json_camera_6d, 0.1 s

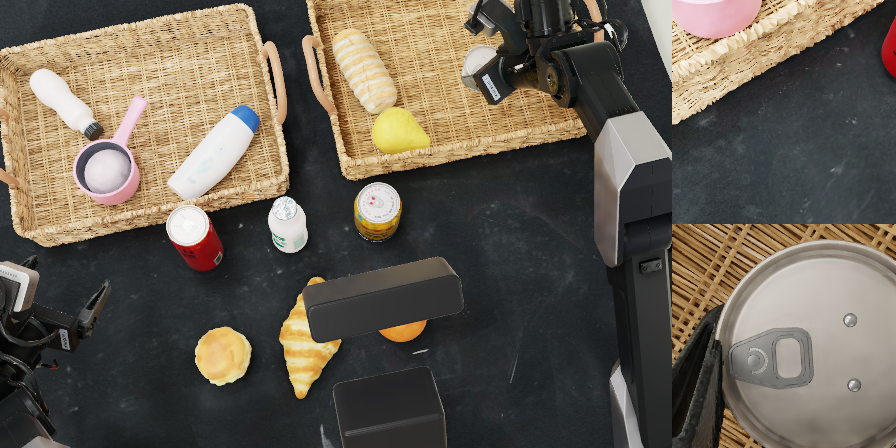R 210 -221 1186, -38 -17 91, 75 -63 20, 61. L -321 65 996, 30 -65 69, 94 31 -12, 93. Camera 1142, 0 -28 -96
{"right": {"position": [0.210, -0.221, 1.186], "rotation": [-0.542, -0.756, -0.366, 0.750, -0.632, 0.196], "gripper": 0.061}, "left": {"position": [-0.321, 0.065, 0.996], "rotation": [0.138, -0.690, -0.711, 0.944, 0.310, -0.117], "gripper": 0.093}}

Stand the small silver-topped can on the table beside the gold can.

{"right": {"position": [0.209, -0.224, 1.180], "rotation": [-0.539, -0.749, -0.385, 0.749, -0.635, 0.187], "gripper": 0.020}, "left": {"position": [-0.321, 0.063, 0.994], "rotation": [0.142, -0.685, -0.715, 0.942, 0.316, -0.116], "gripper": 0.094}}
